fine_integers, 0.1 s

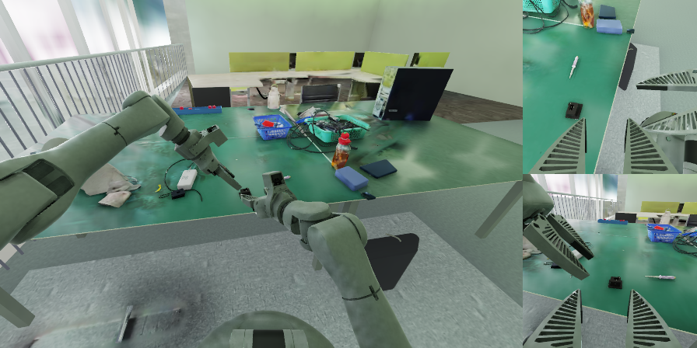R 461 47 153, 82 39 -42, 43 -90 0, 78. L 511 123 172, 25 -53 -81, -90 -43 0, 65. Base. Camera -117 25 608, 84 0 -54, 0 -100 1
46069,4706,15332,-24064,-5408,-15347,7796,51134,12280,17235,22908,-14415,7425,6459,0,0,0

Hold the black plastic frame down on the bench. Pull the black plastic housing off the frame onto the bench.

46069,4704,15329,-24077,-5402,-15332,7775,51152,12309,17222,22910,-14415,7425,6468,847,507,-122
